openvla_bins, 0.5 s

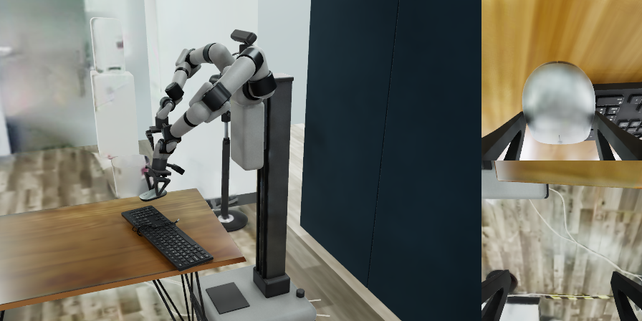R -335 -58 2018, 1 94 34, -92 14 -36, 89. L -337 119 1826, -19 96 19, 59 26 -76, 58. Base. Camera 822, 0 -94 -34

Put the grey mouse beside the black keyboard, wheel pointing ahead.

128 128 128 128 128 128 253 75 135 123 126 154 140 136 128 128 128
